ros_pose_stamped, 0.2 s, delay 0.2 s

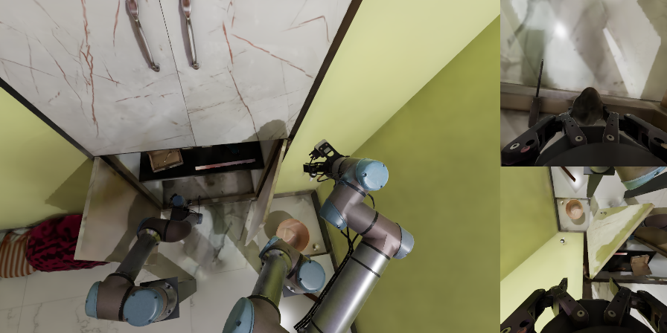R 380 -366 613, 49 1 -87, -2 100 0, 87. L 607 295 -551, 16 2 -99, -14 99 0, 62. Camera 75 6 1399, 38 -14 -92, -16 -98 9
right_pose: {position: {x: 0.3797, y: -0.3656, z: 0.6131}, orientation: {x: -0.011, y: 0.967, z: 0.001, w: 0.254}}
right_gripper: {position: 0.0874}
left_pose: {position: {x: 0.6069, y: 0.2948, z: -0.5508}, orientation: {x: -0.072, y: 0.994, z: 0.007, w: 0.080}}
left_gripper: {position: 0.0623}

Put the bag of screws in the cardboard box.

right_gripper: {position: 0.0875}
left_pose: {position: {x: 0.6094, y: 0.2944, z: -0.5325}, orientation: {x: -0.073, y: 0.994, z: 0.006, w: 0.083}}
left_gripper: {position: 0.0538}
